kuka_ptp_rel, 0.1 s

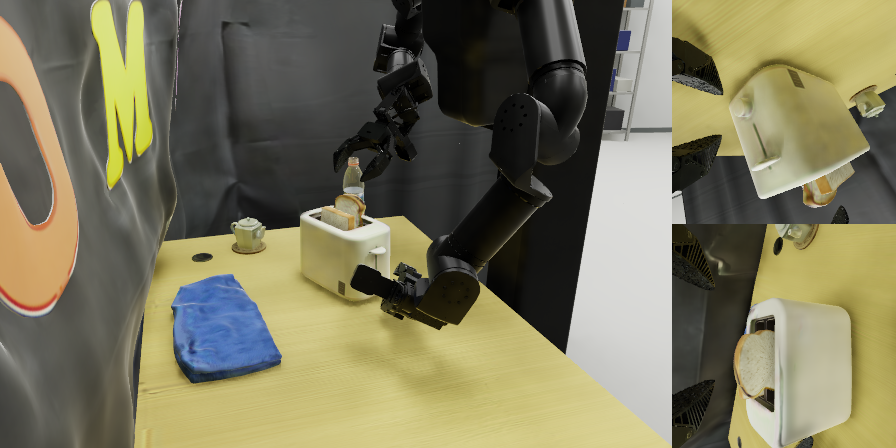R joints 24 -61 46 -143 140 -17 47, 240 -109 236, 71 28 -64, -38 93 -1, 95. L joints -18 41 -71 -59 61 8 -63, 189 103 55, -14 -94 -32, -48 -21 85, 47. Camera 613 1130 618, -26 -90 -36, -96 28 0

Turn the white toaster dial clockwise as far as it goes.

R: PTP_REL {A1 0.20, A2 -0.42, A3 -0.22, A4 -0.08, A5 -0.06, A6 0.20, A7 -0.02}
R: GRIP(94.5)
L: GRIP(48.0)
